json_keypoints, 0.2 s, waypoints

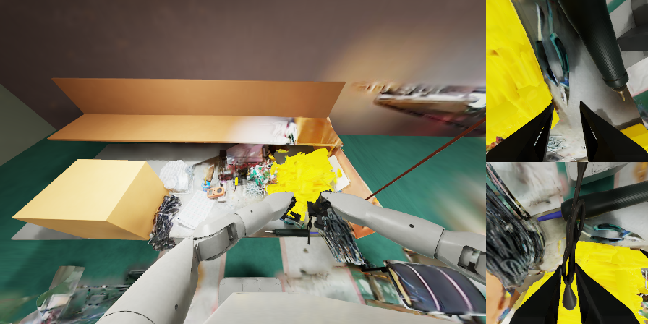R 463 -355 116, 0 0 -100, 26 96 0, 23. L 483 -180 69, 0 -1 -100, -80 60 -1, 43. Base. Camera 159 59 943, 66 0 -75, 0 -100 0
{"right": {"points": [462.8, -354.6, 236.2, 457.4, -375.6, 116.3, 468.5, -334.6, 116.1]}, "left": {"points": [482.5, -179.0, 189.1, 457.7, -161.5, 68.8, 508.1, -199.2, 69.4]}, "base": [0.0, 0.0, 0.000]}

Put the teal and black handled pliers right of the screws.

{"right": {"points": [462.4, -354.2, 236.2, 459.3, -369.2, 116.4, 466.7, -341.7, 116.1]}, "left": {"points": [483.3, -176.0, 187.5, 458.1, -158.1, 67.3, 508.9, -196.6, 67.8]}}
